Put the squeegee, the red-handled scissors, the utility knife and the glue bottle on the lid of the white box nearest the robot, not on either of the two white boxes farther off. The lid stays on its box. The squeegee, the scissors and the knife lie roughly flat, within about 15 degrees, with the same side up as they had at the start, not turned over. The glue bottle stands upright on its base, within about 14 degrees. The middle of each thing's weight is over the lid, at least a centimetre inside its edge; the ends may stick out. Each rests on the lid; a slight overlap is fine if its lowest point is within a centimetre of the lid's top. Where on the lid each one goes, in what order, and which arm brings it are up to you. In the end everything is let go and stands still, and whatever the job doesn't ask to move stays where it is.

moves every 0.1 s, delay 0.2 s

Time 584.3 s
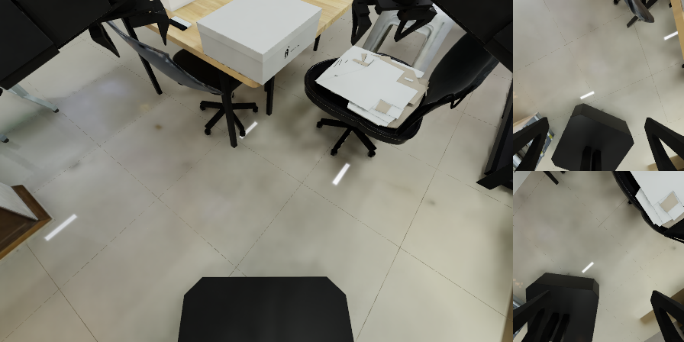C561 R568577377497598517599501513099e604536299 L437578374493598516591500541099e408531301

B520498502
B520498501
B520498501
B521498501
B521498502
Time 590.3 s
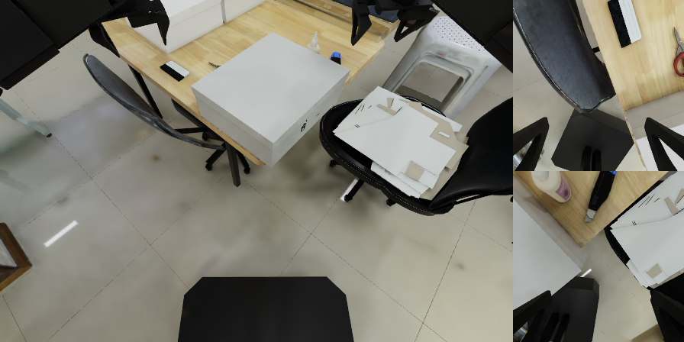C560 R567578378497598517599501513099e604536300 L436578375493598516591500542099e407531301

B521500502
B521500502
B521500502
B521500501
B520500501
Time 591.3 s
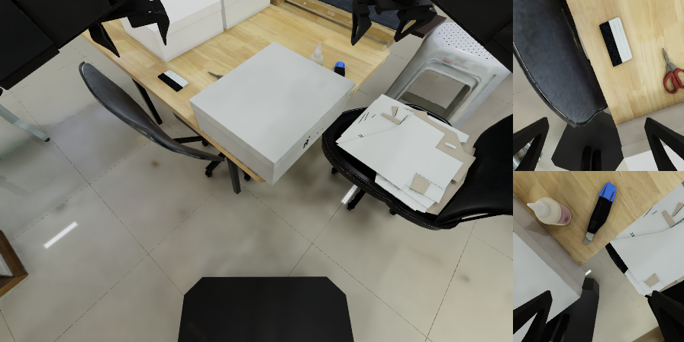C560 R564575379497598517599501514099e601534301 L433576375493598516590500543099e405529301

B521500501
B521500501
B520500502
B520501502
B520501502
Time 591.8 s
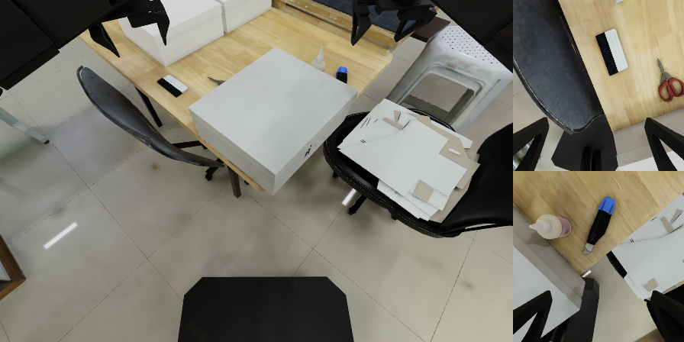C561 R569577378497598517599501513099e606535300 L438578374493598516591500542099e410531300

B520501502
B521500501
B521500501
B521500501
B521500502
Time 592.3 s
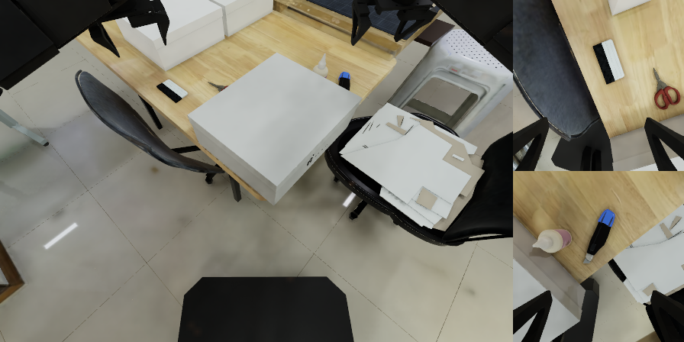C560 R565578382497598517599501513099e602537304 L434579377493598516591500542099e405532304

B520500502
B520500502
B520500501
B520500501
B520500502
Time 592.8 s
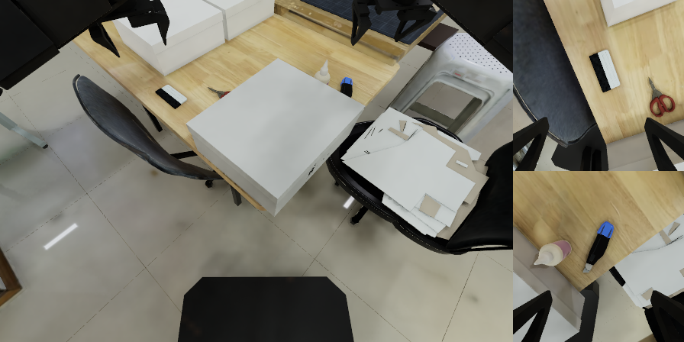C560 R566575375497598517599501513099e603533297 L435575371493598516591500542099e406528297

B516500501
B511501501
B506501501
hold
hold
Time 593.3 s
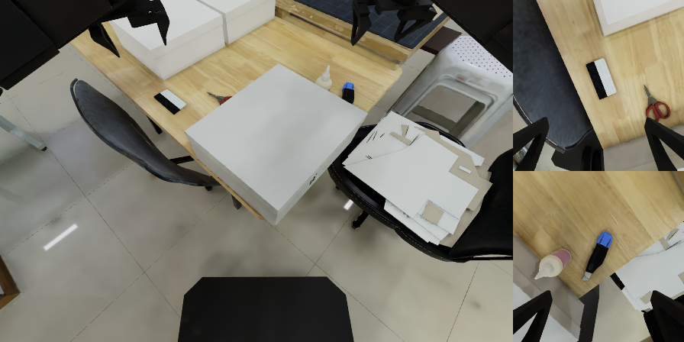C560 R567574379497598517599501514099e605533302 L436575374492598516590500543099e408528300

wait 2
R500511501498504500490 L500508500499496499500
R500523502496509500490 L500518501497493498500
R499533502494511499484 L503530501495491497494
R500536501493511499489e483499509 L505537500494489496494e516508508
R502534503494511499483e484495510 L504538500494488496493e517506508
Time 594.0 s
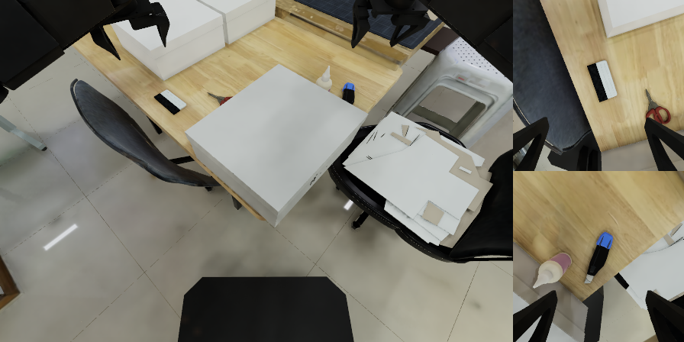C560 R567579380497599515600502507086e603534303 L436578374492599514588500548098e410529301

R508527505495511497489 L496533502495489500500
R504507508498508499495 L499521500496493498500
R500508505498507500490 L502524497496493498500
R501512505498508501490 L502522499497492497500e512503505
R500514504497507501494e486494508 L504523500496493496500e514501506
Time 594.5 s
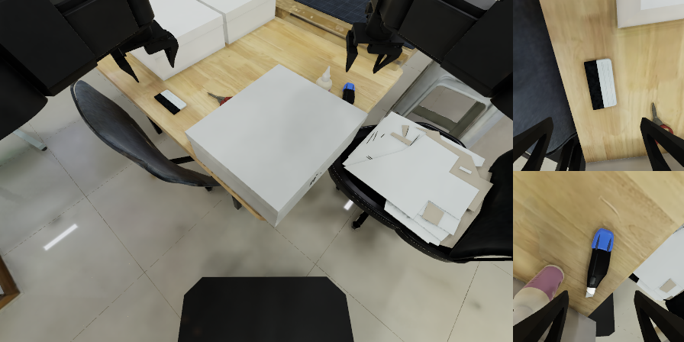C560 R567594380500600506600500491063e596536306 L437592375495600506579500562090e417533304

R500511501498505500500e490491506 L497512501498496502500
R507505503499504496500 L498509500498496500500
R503497508500504500500 L501509500498497499500
R501497509501504500500 L502510500498497499500
R499498507500504500500 L503510499498497499500
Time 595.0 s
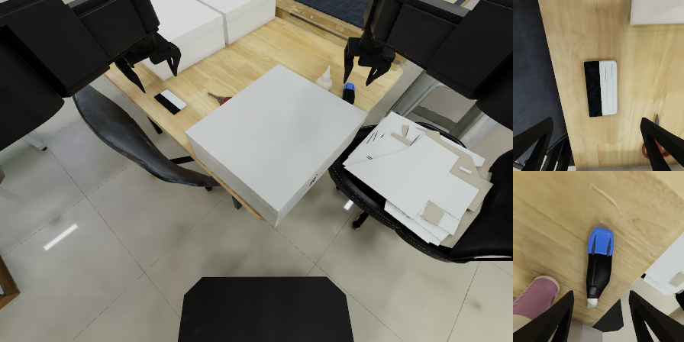C560 R567602379501600500598500482055e591536308 L437599375498600502573500569090e421534306

R499499506500503500500 L503511498499497498500
R500500505500504501500e490491505 L504512498499497498500
R500501504500504501500e491490505 L503512498498497498500e507498503
R506495506501502497500 L504508498498498498500e506495503
R502490508 L496501500
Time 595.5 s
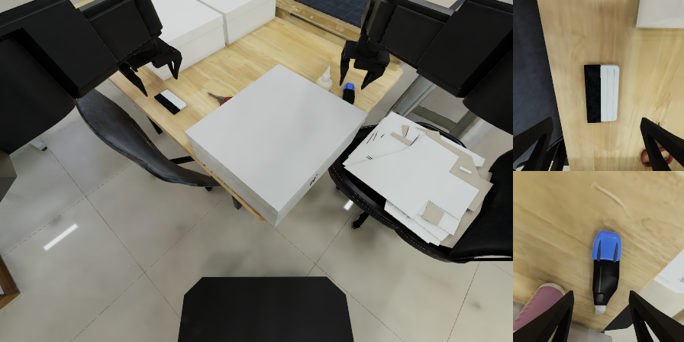C560 R566606380498600498597502476055e587536309 L438603375500600500569500572090e424535307

R500489507 L498495503
R499489507 L499495503
R499490506 L499495503
R499490506 L499496503
R500492505 L499498501
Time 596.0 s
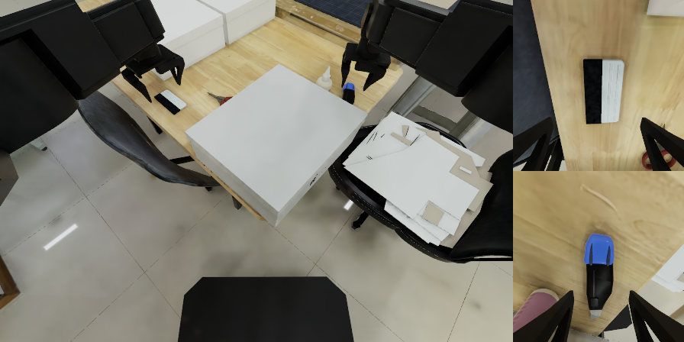C560 R567606380499600498597500475055e586535310 L438605374501600499569500573090e425535307

R500496503
hold
hold
hold
hold
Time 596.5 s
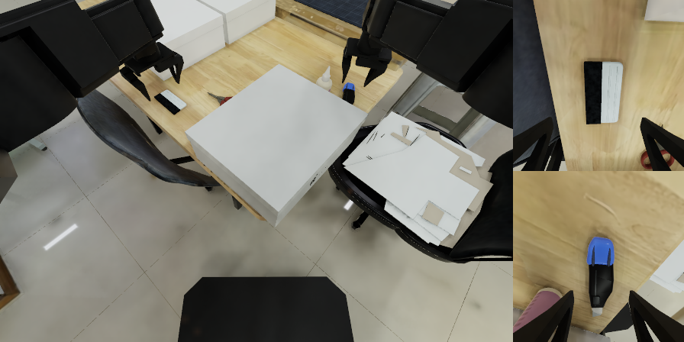C560 R567604381499600499597500474055e585534310 L437605375500600499568501573090e425535307

hold
R500508500 L502510501
R500515500 L502519501
R500519498 L503523498
R501519495 L500521495
R502521493 L498520494498498499500
R502521492 L499517496
R500520492 L502517495498499498500
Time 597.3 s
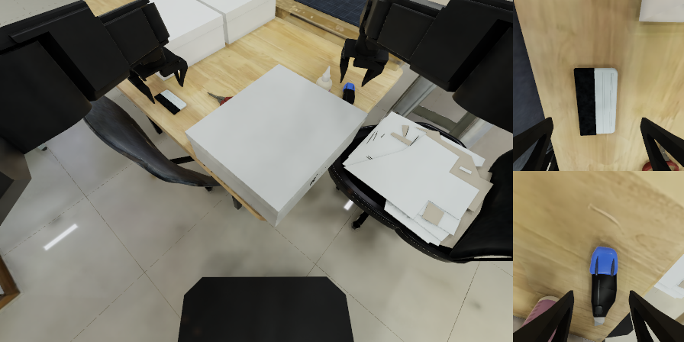C560 R567607384500600502597501475055e583534311 L438609377498600501570501572090e428537308

R500519493 L502517494498499498500
R500518493 L500516494498498498500
R501518492 L499516494498498498500
R501518492 L501516495498498498500
R500517492e495504500 L502514494498499498500
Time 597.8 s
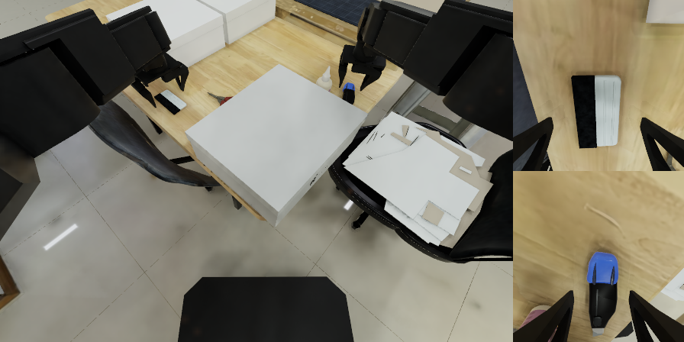C560 R567611384500600502597500475055e580536311 L437614377498600502570500572090e430539308

R499514492e496503500 L502511494498498498500
R504509494498499497500 L501509494498498498500
R503506496 L501508495498499498500
R502506497 L502508495498499498500
R501506497 L501508495
